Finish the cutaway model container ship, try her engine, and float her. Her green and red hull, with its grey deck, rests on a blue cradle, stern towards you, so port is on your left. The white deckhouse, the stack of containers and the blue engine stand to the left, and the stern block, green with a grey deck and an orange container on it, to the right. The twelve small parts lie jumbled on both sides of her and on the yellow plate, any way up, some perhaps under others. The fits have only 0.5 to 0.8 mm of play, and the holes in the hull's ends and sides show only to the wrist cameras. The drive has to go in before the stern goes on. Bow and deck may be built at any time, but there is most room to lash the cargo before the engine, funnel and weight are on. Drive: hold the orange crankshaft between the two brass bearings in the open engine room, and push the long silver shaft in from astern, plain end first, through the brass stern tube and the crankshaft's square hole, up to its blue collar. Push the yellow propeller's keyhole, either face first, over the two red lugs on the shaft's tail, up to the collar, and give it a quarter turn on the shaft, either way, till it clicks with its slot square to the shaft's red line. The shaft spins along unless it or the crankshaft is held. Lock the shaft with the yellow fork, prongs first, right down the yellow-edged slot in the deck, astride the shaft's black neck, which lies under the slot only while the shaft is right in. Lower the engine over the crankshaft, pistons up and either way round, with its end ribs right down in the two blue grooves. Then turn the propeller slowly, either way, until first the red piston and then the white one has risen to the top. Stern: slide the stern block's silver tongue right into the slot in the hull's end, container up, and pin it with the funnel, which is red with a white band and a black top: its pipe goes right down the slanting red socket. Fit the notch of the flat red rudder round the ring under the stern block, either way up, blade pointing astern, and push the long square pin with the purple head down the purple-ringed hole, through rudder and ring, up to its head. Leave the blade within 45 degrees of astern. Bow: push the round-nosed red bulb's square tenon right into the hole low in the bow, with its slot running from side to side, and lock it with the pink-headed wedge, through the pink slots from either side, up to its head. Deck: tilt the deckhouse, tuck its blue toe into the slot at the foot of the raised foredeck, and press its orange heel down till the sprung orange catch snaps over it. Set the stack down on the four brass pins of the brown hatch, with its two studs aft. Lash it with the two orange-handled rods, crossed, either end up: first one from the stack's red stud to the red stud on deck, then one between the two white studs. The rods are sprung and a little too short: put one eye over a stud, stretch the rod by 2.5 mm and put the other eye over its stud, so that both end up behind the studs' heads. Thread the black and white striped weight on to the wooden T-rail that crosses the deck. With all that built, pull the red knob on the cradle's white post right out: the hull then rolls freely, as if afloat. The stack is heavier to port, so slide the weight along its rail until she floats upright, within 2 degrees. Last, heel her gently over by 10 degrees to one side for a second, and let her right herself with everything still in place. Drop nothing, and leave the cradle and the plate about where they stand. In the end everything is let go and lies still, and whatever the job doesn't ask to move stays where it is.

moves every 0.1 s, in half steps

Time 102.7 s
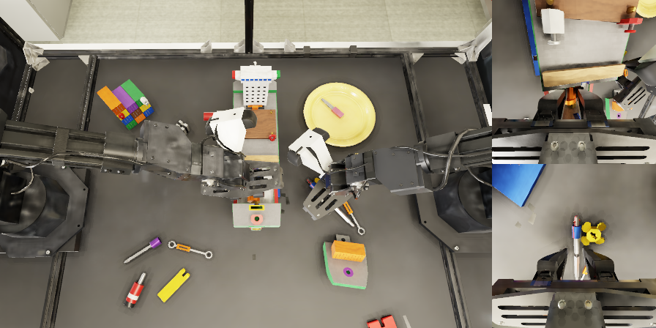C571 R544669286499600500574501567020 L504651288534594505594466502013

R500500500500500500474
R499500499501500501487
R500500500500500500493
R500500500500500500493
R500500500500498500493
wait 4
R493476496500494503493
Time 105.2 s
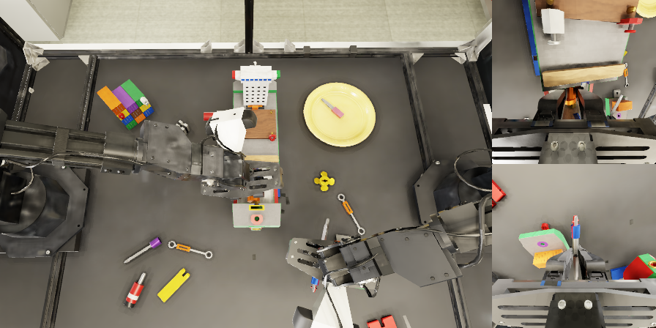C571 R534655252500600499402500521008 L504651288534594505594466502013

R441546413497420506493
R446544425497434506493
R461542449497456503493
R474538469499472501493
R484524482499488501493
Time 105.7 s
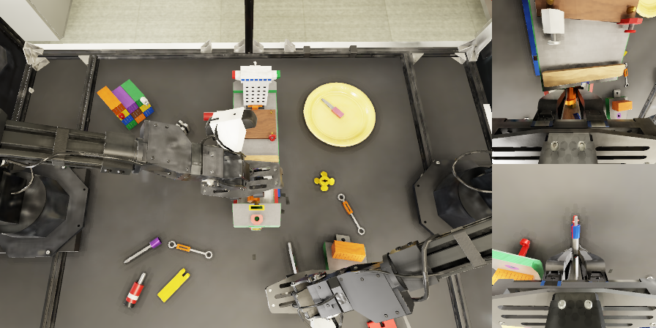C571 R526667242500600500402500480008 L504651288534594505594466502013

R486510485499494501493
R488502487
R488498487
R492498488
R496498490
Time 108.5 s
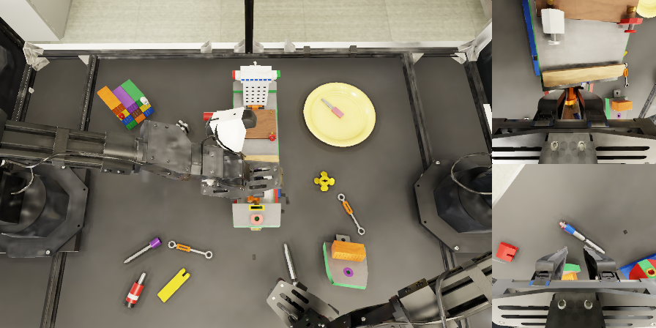C571 R527655236505598518424491565030 L504651288534594505594466502013

R498470466526598528500
R498474466526598533500
R497476465526596539500
R497480465524594543500
R495480466524592549500
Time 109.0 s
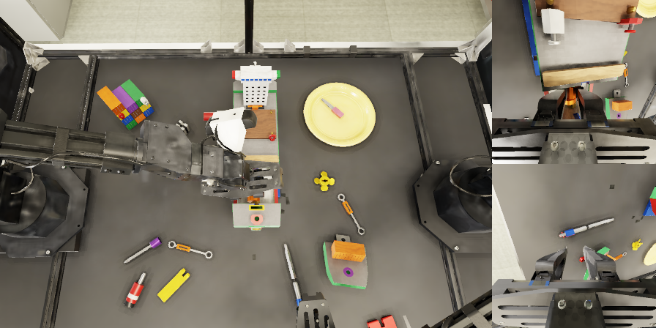C571 R529653230502593537499463593030 L504651288534594505594466502013

R497482467521590554500
R498484469521588557500
R497490467518584563500
R498494469518582566500
R497498470513574564500
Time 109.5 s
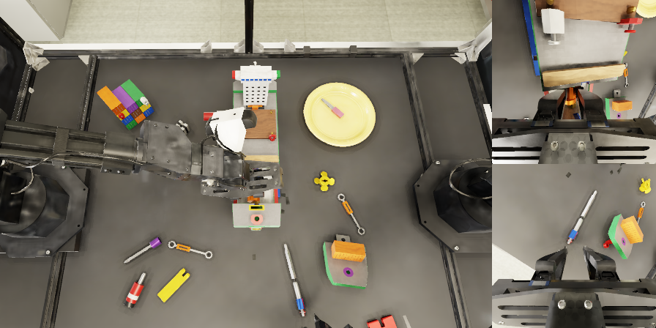C571 R529655224494585553574468560030 L504651288534594505594466502013

R497498470511566561500
R495502477507554554500
R495502483507544548500
R495508491504532537500
R495510494501522527500
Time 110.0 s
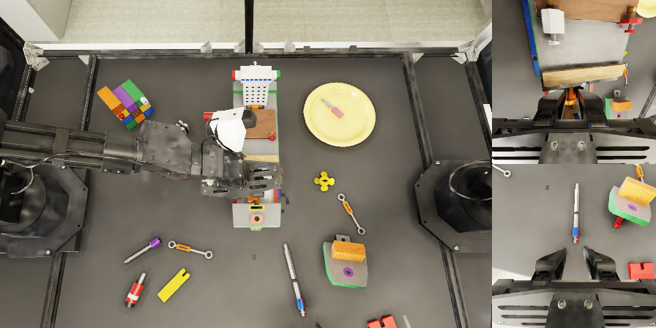C571 R529659221488578561597495525030 L504651288534594505594466502013

R494502497499512517500
R497494497500504508500
R500492497
R500490497
R500490497
R500490497
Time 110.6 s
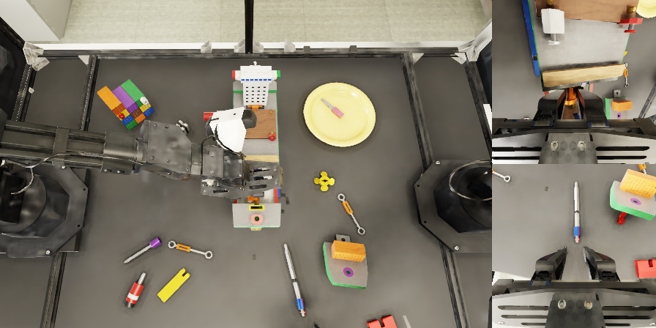C571 R528660221487578561598500522030 L504651288534594505594466502013

R500490497
R500492497
R500492497
R499492499
R499494499
R499494499
R497494497
R499496499
R499494499
R499496499
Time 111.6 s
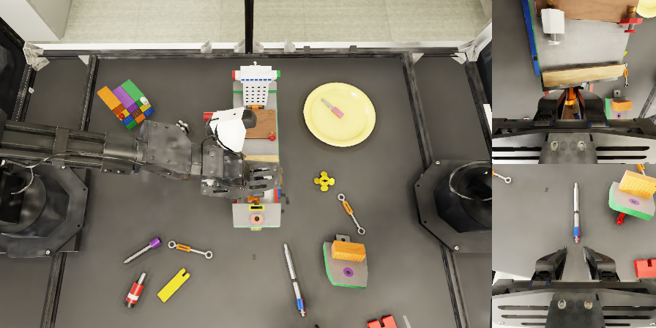C571 R528660221486578562598500522030 L504651288534594505594466502013

R499496499
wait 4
R497502520499500501500
R492504541497502503500
R490520553
R487536562
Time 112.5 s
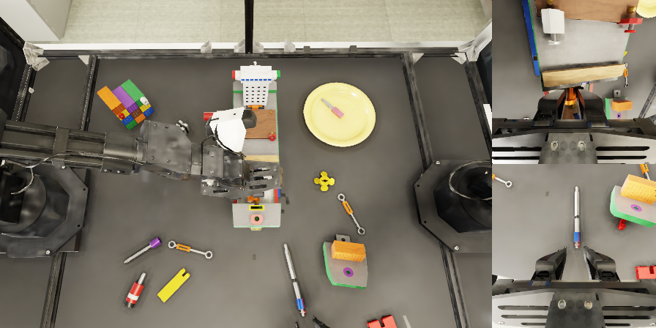C571 R528661225484578560597503522030 L504651288534594505594466502013

R491542552503502497500
R497540538
R501532524
R502526517
R502522517503500497500
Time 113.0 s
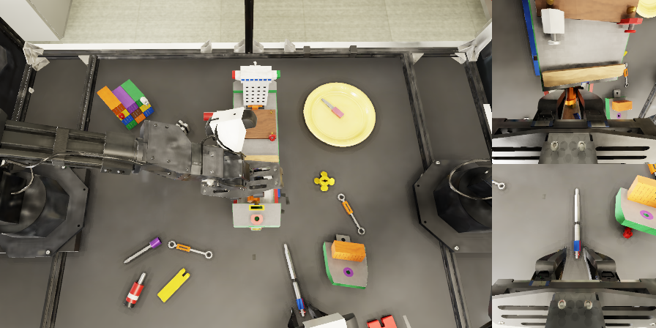C571 R527665230484579560597503523030 L504651288534594505594466502013

R502524517
R501520516
R501518516
R502518514504502496500
R502518514504502496500
R504516516504502496500
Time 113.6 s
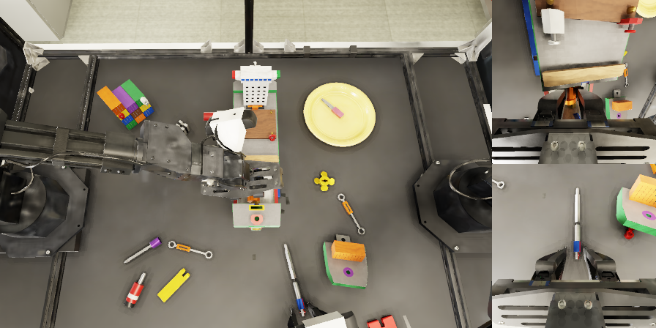C571 R527666230483578560597503524030 L504651288534594505594466502013

R502514514
R501512510
R501508504
hold
hold
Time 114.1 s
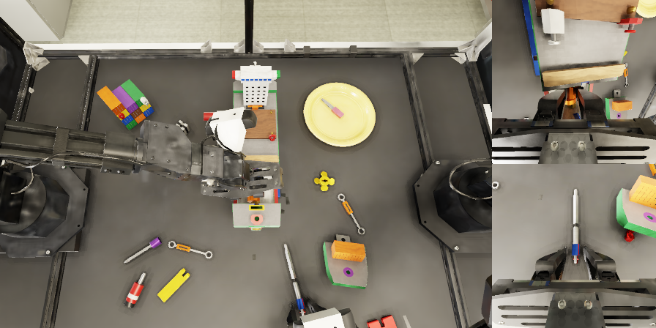C571 R527668232485578561597501523030 L504651288534594505594466502013

hold
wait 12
R500500500500500500470
R500500500500500500470
R500500500500500500484
R500500500500500500488
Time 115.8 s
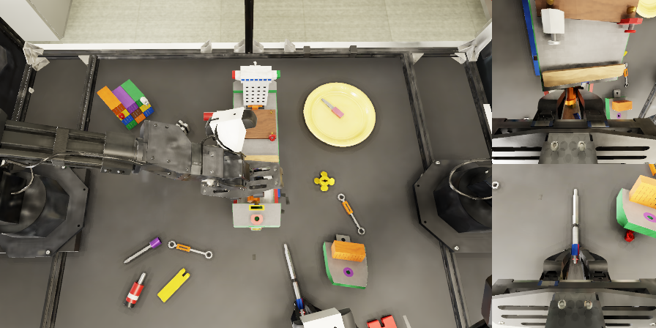C571 R527668232485578561597501523013 L504651288534594505594466502013

R500500500500500500488
R500500500500500500488
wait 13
R497480494497500500490
R492460488494500503490
R483436488494502508490
R475420488494502514490
R446424493495512530490
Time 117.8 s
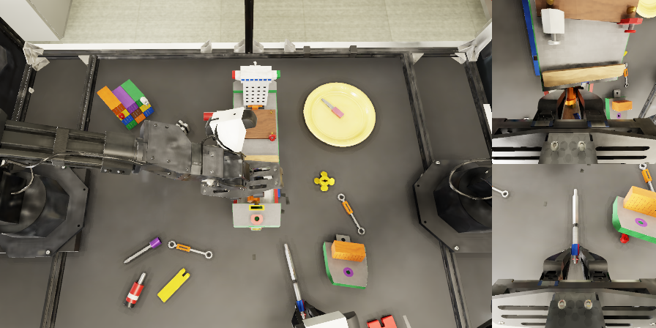C571 R525661231483577561598504521013 L504651288534594505594466502013

R419436496494520544490
R405442498494524549490
R405450501496524548490
R421460506496520539490
R433466508497516532490
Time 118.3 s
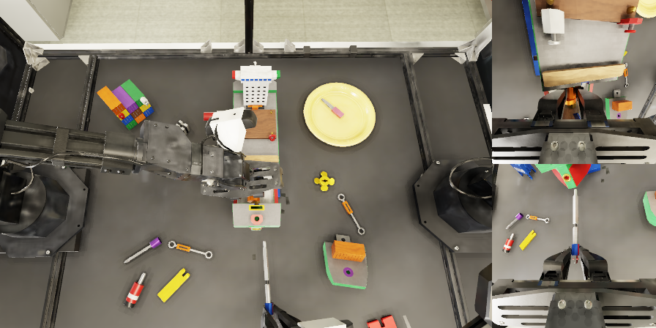C571 R508651232469571563593536505013 L504651288534594505594466502013

R457478516498510521490
R475490523500506511490
R487494515
R494496508
R496494501
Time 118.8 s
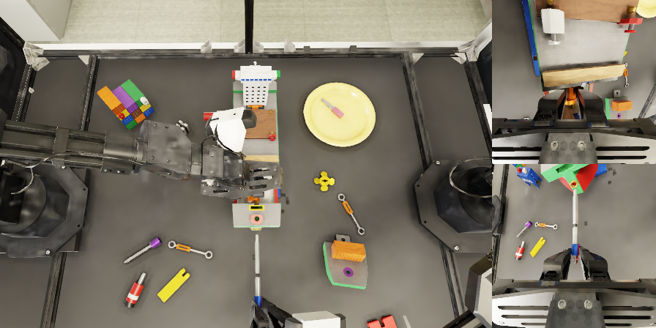C571 R504650235467569565591542501013 L504651288534594505594466502013

R497492500
R496492501
R496492501
R496494501
R496494498
R497494500
R499494499
R499494499
R497494500
R499494499
R497494500
R499496499
R499494499
R499496499
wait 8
R501500501
R500500506
R501500507501500501490
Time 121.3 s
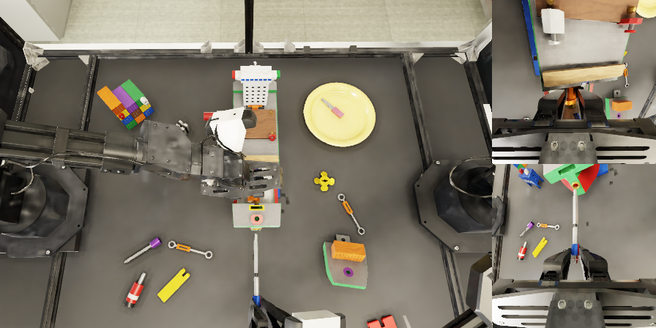C571 R503649235467569564590543501013 L504651288534594505594466502013

R501502510
R504506510
R504508510
R504508507
R504506507
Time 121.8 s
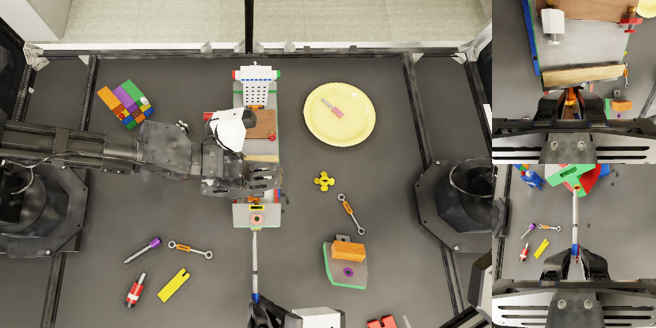C571 R503649236466569564590544501013 L504651288534594505594466502013

R504508504
R505508506
R505508506
R506506503
hold
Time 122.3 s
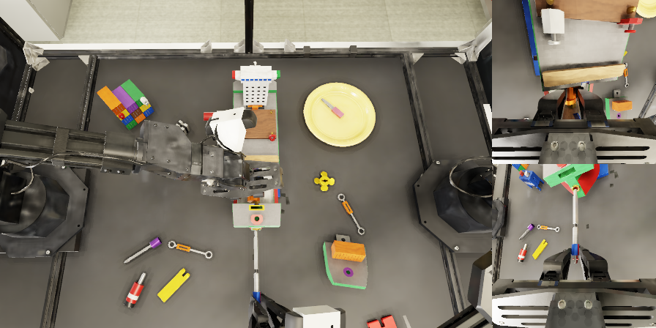C571 R504649236466569565590543501013 L504651288534594505594466502013

R500502503
R500500503
R500502506
R500500506
R501500504
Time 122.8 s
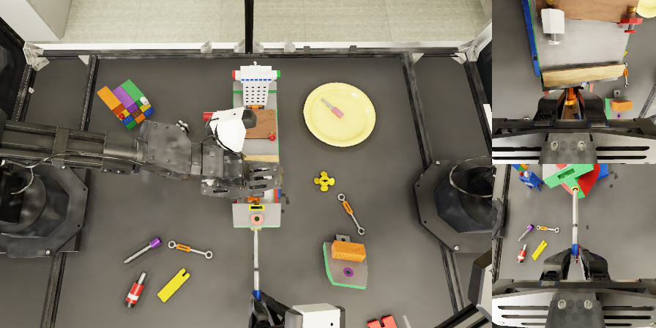C571 R504650237466569565590543501013 L504651288534594505594466502013

R500500506
R500500506
hold
hold
hold
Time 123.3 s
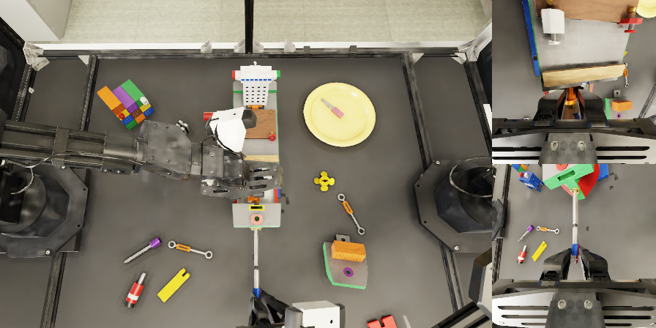C571 R504650238466569565590543501013 L504651288534594505594466502013

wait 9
R500500506
R501500513
R500500514501500501490
R500498514
R500500514
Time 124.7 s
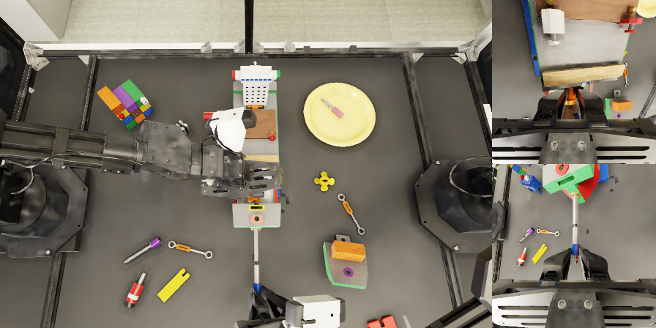C571 R504649240466568565590543502013 L504651288534594505594466502013

R500500514
R498500516
R499502517
R500500514
R501502516
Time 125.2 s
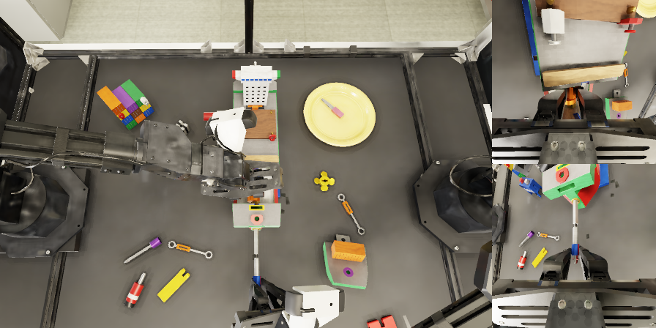C571 R504649243466568565590544502013 L504651288534594505594466502013

R498502516
R500502514
R498500516
R501500516
R501502516
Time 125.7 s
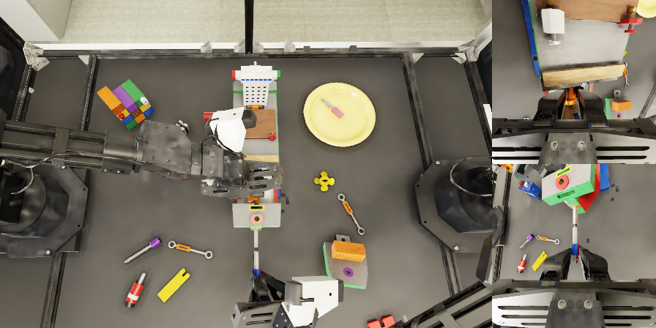C571 R504649247466568565590544502013 L504651288534594505594466502013

R500500514
R499502517
R500502514
R498502513
R500502511
